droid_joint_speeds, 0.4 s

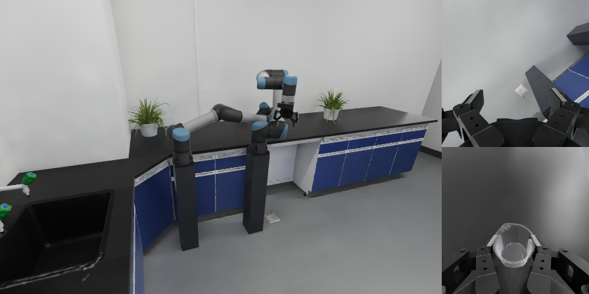R joints -78 -16 30 -149 -90 0, -347 683 92, -15 69 -71, 98 21 0, 42. L joints -204 -117 116 -90 -90 19, 329 299 316, 1 -1 -100, -68 -74 0, 85. Camera 1490 -500 757, -87 29 -39, 31 95 0

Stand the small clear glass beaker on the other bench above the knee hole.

[0.01, 0.11, -0.15, 0.04, -0.01, -0.01, 0.98, 0.00, 0.00, 0.00, 0.00, 0.00, 0.00, 0.00]
